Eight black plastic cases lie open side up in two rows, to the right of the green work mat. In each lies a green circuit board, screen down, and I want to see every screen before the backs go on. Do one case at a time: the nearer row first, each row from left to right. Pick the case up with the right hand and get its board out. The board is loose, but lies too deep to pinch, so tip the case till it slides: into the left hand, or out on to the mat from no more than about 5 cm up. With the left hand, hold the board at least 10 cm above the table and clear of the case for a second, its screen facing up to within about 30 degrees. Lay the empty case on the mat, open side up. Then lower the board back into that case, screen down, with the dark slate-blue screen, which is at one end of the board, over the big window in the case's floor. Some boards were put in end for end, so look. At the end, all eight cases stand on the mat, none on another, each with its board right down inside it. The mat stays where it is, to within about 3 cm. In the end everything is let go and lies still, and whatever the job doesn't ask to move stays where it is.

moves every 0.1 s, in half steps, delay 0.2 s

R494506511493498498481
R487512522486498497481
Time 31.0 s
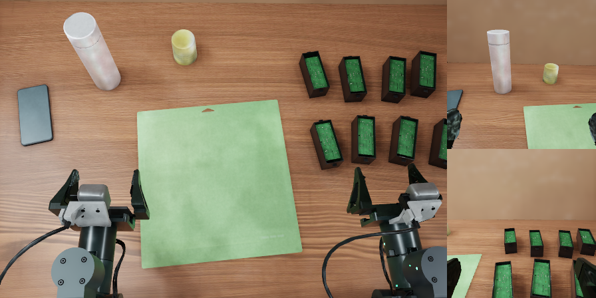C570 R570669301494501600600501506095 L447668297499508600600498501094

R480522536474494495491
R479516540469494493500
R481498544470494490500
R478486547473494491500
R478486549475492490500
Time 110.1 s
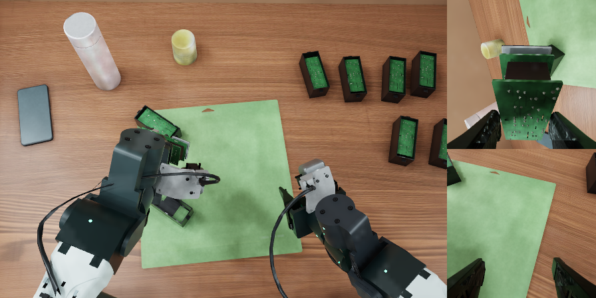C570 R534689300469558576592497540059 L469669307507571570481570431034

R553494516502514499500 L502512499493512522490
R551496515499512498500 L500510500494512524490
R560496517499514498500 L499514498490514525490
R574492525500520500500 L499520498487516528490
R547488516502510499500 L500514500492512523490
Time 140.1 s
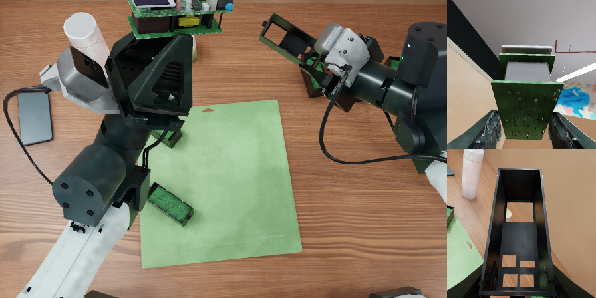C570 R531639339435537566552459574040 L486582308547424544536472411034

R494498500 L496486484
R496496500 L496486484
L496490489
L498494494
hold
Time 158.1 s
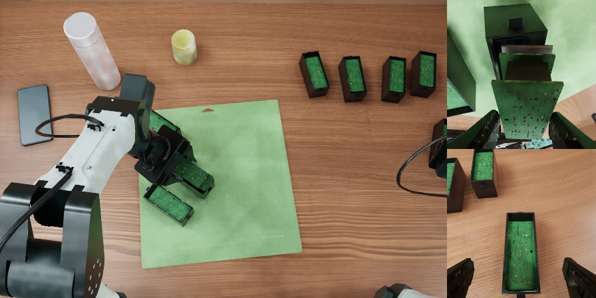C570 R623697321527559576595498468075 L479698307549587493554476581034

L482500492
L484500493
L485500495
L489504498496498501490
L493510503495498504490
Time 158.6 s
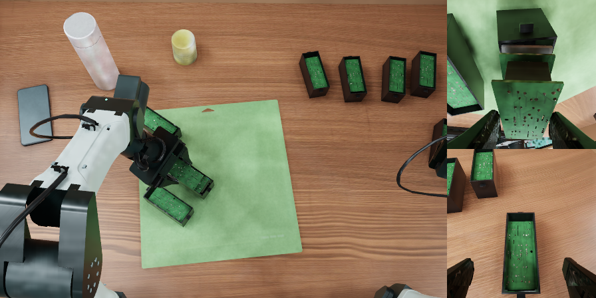C570 R623697321527559576595498468075 L477698306549587491554478581034

L497514508495500508490
L499520509493500509490
L499524503490498508490
L502532495485498510490
L506534493482498514490
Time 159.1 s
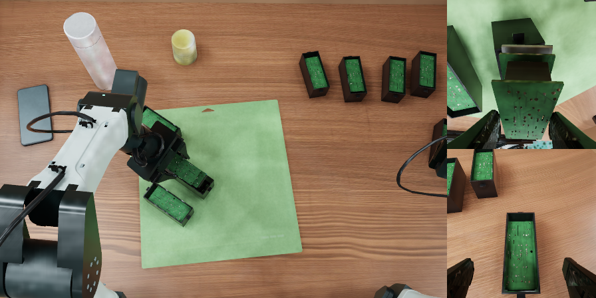C570 R623697321527559576595498468075 L476697308547588494555476580034

L509534495481498516490
L507536495481496518490
L506538493481496518490
L505540492479496519490
L505540490481496516490
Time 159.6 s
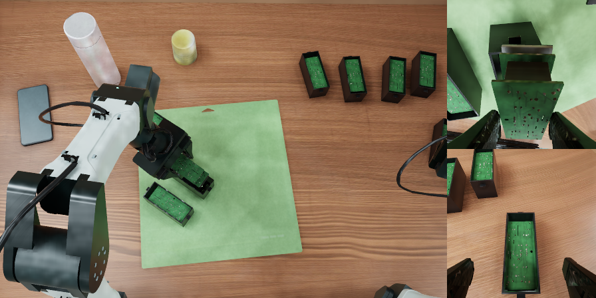C570 R623697321527559576595498468075 L477698309540591489557484580034

L505544490482496515490
L506548487482496515490
L507550484481496516490
L500500500500500500490
L500500500500500500490
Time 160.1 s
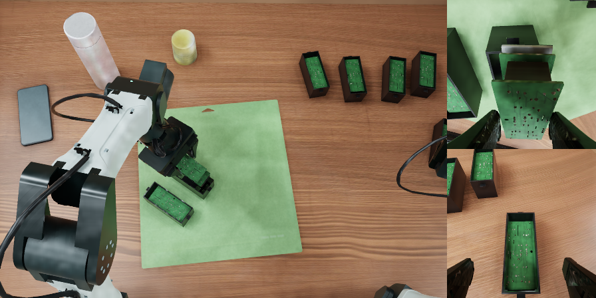C570 R623697321527559576595498468075 L479699310532594487557492582034

hold
L503502497
hold
L501496497
L503488497
L506474500501500497490
L506462500504500494490
L513458499510498481490
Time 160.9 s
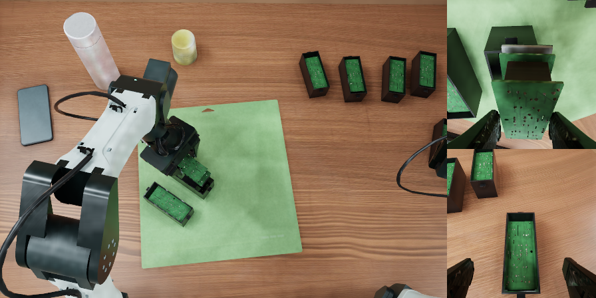C570 R623697321527559576595498468075 L479699310530594486558493581034

L518458497514498471490
L526466490516496464490
L527478481513496461490
L527496476506496466490
L523508476500496472490
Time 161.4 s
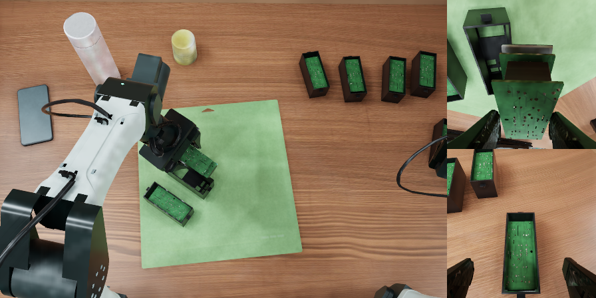C570 R623697321527559576595498468075 L482690312541591497556478580034

L507518480493498483490
L495520483488496492490
L487520488488496496490
L486524486487498499490
L484528487485498499490
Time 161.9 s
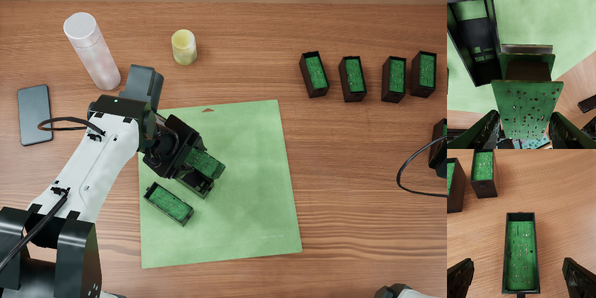C570 R623697321527559576595498468075 L485689310553585502552465578034

L484530487486500501490
L484532491486500501490
L488528492487498501490
L492524495489498500490
L492520497489498500490
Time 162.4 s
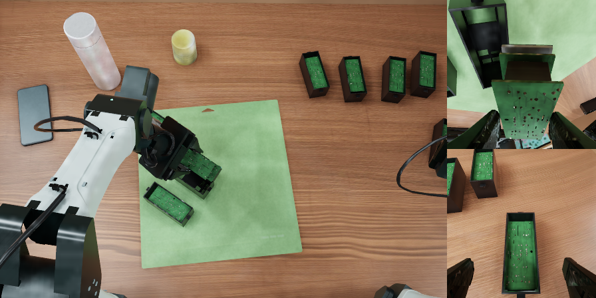C570 R623697321527559576595498468075 L483691309553585500552468579034

L492520497489498500490
L492520497491498499490
L493518498493498498490
L497514497493498498490
L500510496
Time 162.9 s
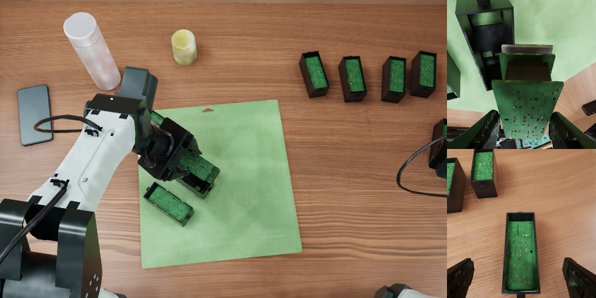C570 R623697321527559576595498468075 L482692309552585498552470580034

L501504497
hold
hold
hold
hold
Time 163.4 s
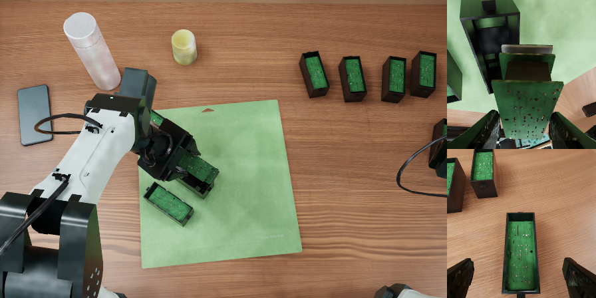C570 R623697321527559576595498468075 L482693309553585497551471581034

L497506497
L494510496497500503490
L491514493495500504490
L490520491494500507490
L491516493496500506490
L491518493496500506490
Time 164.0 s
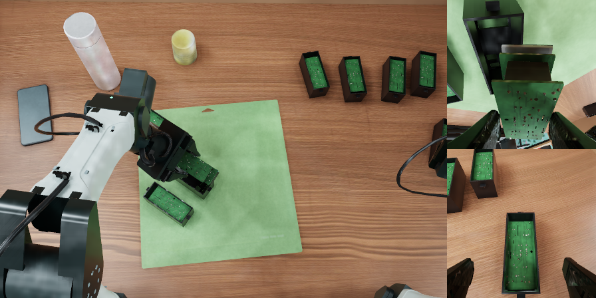C570 R623697321527559576595498468075 L482694309553585496551472581034

L488522492495500508490
L487522490495500508490
L487522490495500508490
L487520490495500508490
L489520489497500508490
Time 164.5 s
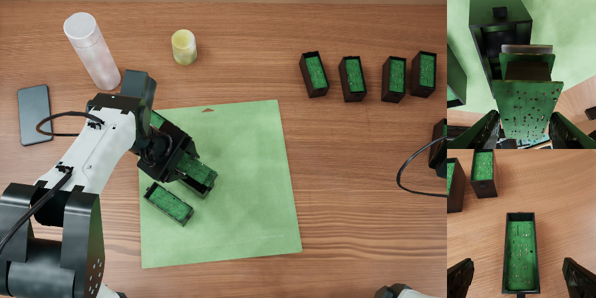C570 R623697321527559576595498468075 L481696308552585494551475582034

L490516491497500508490
L490514491496500506490
L490512491498500505490
L493512492
L493510492
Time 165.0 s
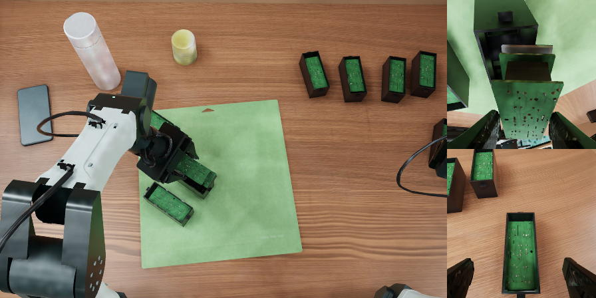C570 R623697321527559576595498468075 L481697308551586493552476582034

L493508492
L496506495
L497502499
hold
hold
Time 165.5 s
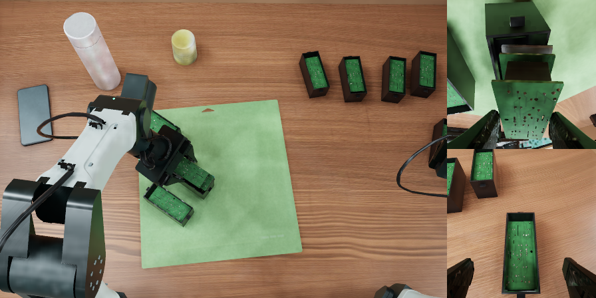C570 R623697321527559576595498468075 L480698307549586492552478583034

hold
L496498500
L489498498
L487498501
L487498499
L486498497
L488498496
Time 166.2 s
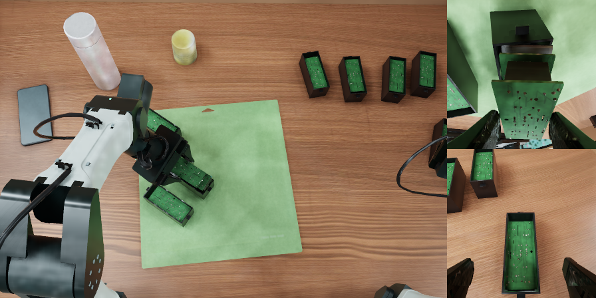C570 R623697321527559576595498468075 L478699307549587492552478583034

L490496497502502499490
L490496497
L495502498497502503490
L500508500495502508490
L501510504495502510490
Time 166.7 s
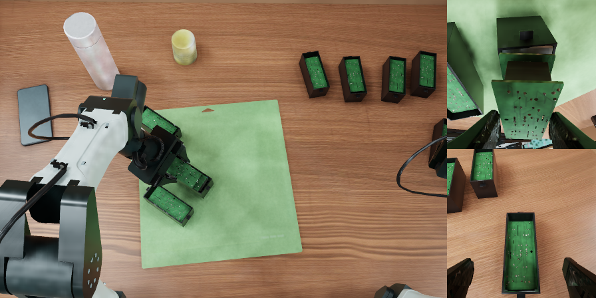C570 R623697321527559576595498468075 L476699307549587492552478582034

L505512507494502513490
L511510511493502516490
L514510514491502516490
L514510514492500518490
L512512515492498518490
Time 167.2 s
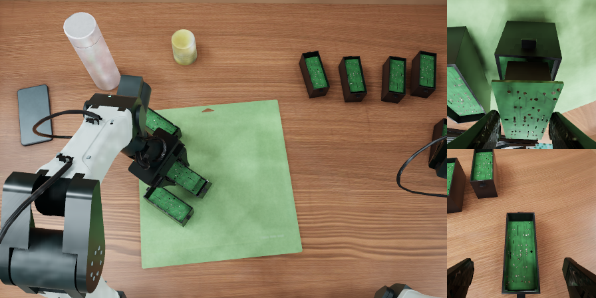C570 R623697321527559576595498468075 L476701306544589487555485582034

L511510513493498520490
L511508513495498515490
L511508511497498514490
L513508510496498517490
L513510512496498517490
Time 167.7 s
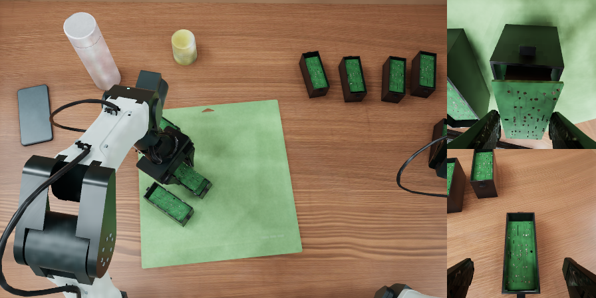C570 R623697321527559576595498468075 L477704307535592482556495582034

L511506511497498514490
L507502508499498509490
L505498509500498506490
L507498508
L507498508
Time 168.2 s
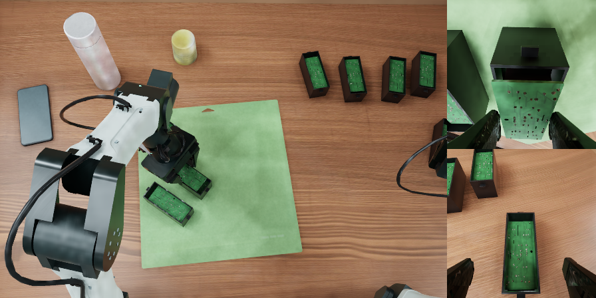C570 R623697321527559576595498468075 L478706307529593480556500583034

L507498508
L507498506
L504498505
L503498503
hold
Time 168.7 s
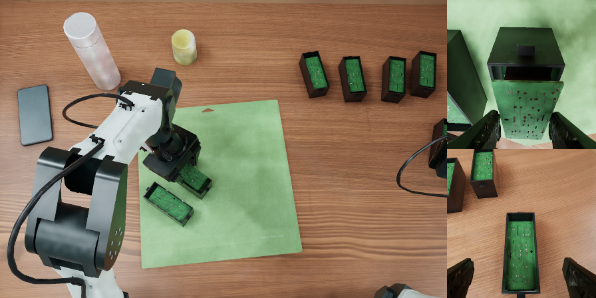C570 R623697321527559576595498468075 L478706308527594480556501583034

hold
hold
R500514500 L503500501499500498515
R500528500 L501500502499500498515
R499552496498498501500 L502500499499500498510
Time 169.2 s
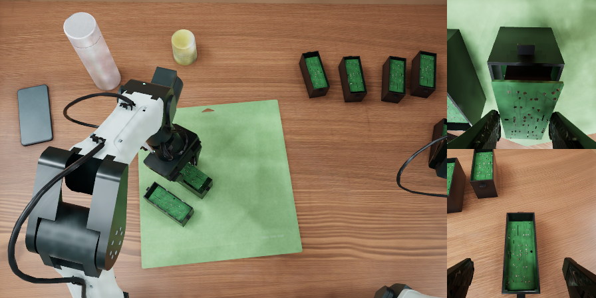C570 R623697322527558577595497468075 L479705308527594480556501583036

R496568495 L500502496
R495568493 L500494496
R493562494 L500484496
R494548496 L500470500
R495536498 L502462506
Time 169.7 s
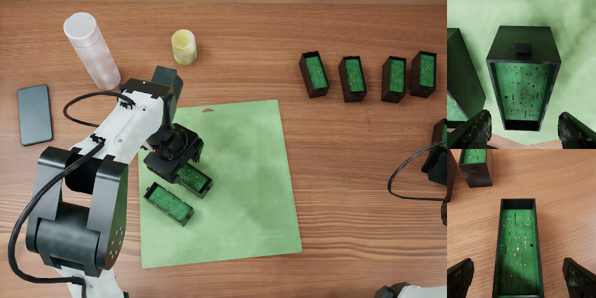C570 R624706322528558577595497468075 L479705308527594479556502583048

R495526498 L503460507
R495518498 L501466508507500497500
R495512498 L501466508507500497500
R493510498 L500464506507500497500
R496508500 L501460508509500496500
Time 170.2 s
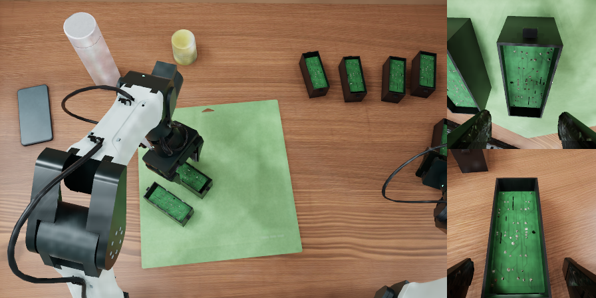C570 R624712321528558576595497468075 L479701307527593476556505583048

R493508498 L501460508509500496500
R493508498 L501458508509500496500
R496508500 L501462508511500496500
R496506500 L501470508511502496500
R496504500 L503474507509502496500
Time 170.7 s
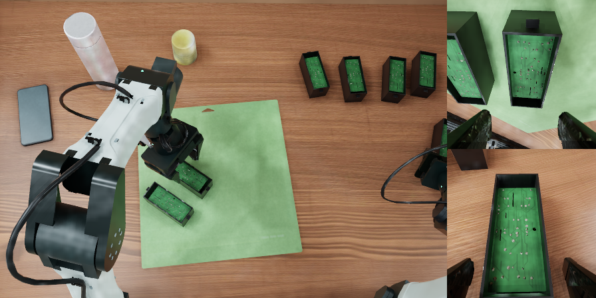C570 R624713321528558576595497468075 L479698307526593476556506583048

R496502500 L502476506509502496500
R496502500 L500478506509500496500
R496502500 L500478506509500496500
R496502500 L501482504507500497500
L501490502
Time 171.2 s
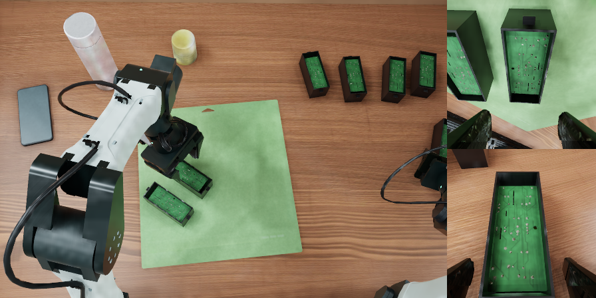C570 R624714321527559576595497468075 L479696308527594477556504583048

hold
hold
hold
R500500500500500500460 L500492500501502502460
R500500500500500500460 L499482498501502502460
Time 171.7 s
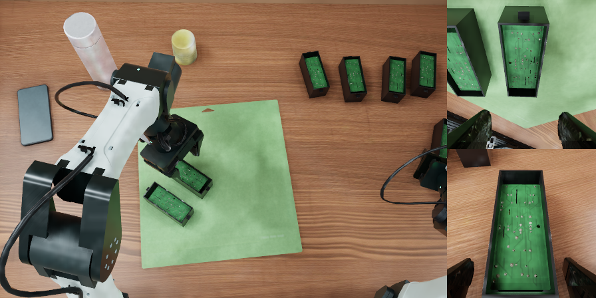C570 R623714321526559577595497469075 L479694308528594480556501583048

R500500500500500500476 L503466501512504504482
R500500500500500500490 L507452506522508507500
R500492500500500500491 L509450507530510512500
R500484500500500500491 L509456507533510513500
R494460502 L506464504532508516500
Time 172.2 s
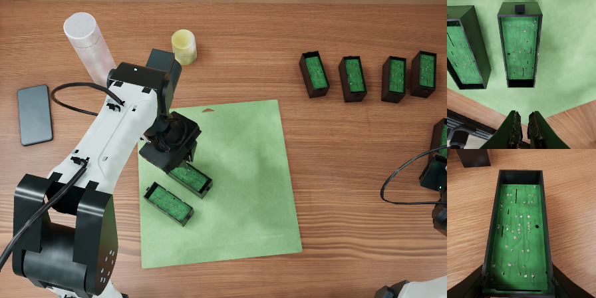C570 R623714321526559577595497469040 L480689308528595485558496581004

R491436504 L502472499528504517500
R484414513510494492490 L503478497526502518500
R482392526521490483490 L503482497525500516500
R484402530523490482490 L497492497518498514500
R471412524524482480490 L497490499518498514500
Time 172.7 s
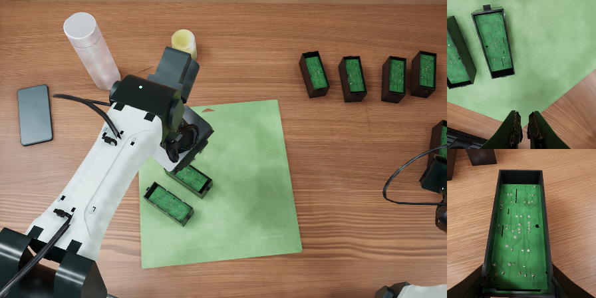C570 R621709319525561576595498470040 L485678309524597507565479573004

R457420521527476476490 L503488501523498515500
R443412524532470472490 L509480501528498513500
R438404528536466471490 L509476501530496512500
R434408528536466471490 L507476502530494512500
R428414526534466472490 L506480504530494512500
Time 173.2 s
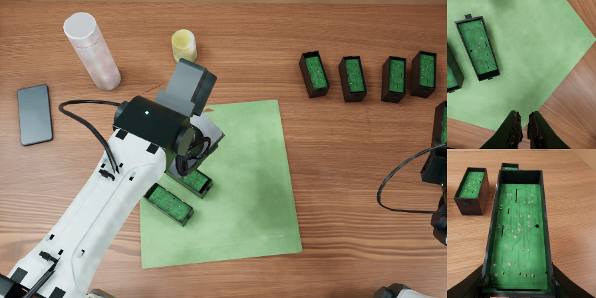C570 R615694323523544587597489480040 L489671309521594525569467565004

R424418525534466472490 L507480506531492509500
R423418523534466472490 L507480506531492509500
R423422522534468472490 L507480506531490507500
R422424520534468472490 L507480508531490507500
R422426520534468472490 L507482508532488505500
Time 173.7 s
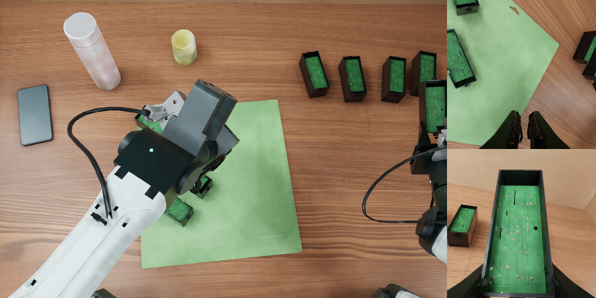C570 R603681328510523597597475495040 L494664310522587545570454555004

R422432520532468472490 L510482509532488505500
R420442520530468473490 L508482510531486503500
R420448520528470474490 L509480512530486501500
R420446520530470473490 L507480512530486501500
R420440520532470472490 L509480512530486499500
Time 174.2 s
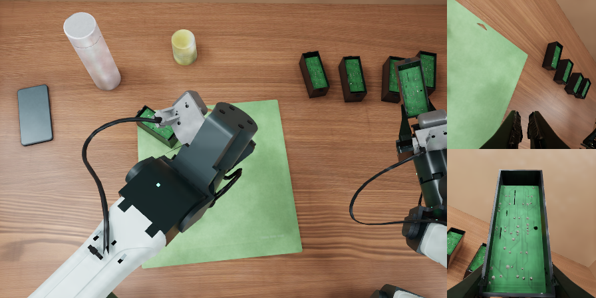C570 R586667332490498599589456508040 L501655311525571566567438541004

R421434524534470472490 L510482513531484497500
R422426526536470471490 L510482513531484497500
R423420528538470470490 L510484513528484495500
R422422526540470471490 L510484513528484494500
R421422524540470471490 L510484515525484492500
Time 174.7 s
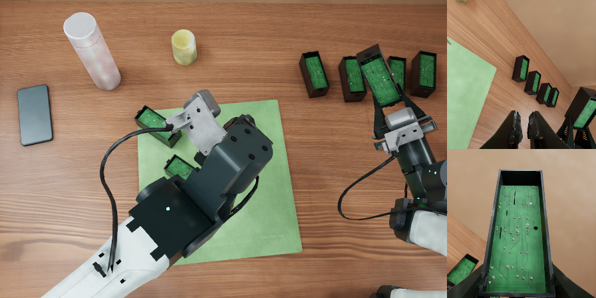C570 R570660335468484593578439516040 L507647313528551581561425526004

R419426523539470472490 L510486515525482492500
R420424520540470471490 L511488517524482491500
R419420519540472471490 L514496518523484493500
R420422516540472471490 L515506522519484495500
R420422516541472473490 L516512526517484495500
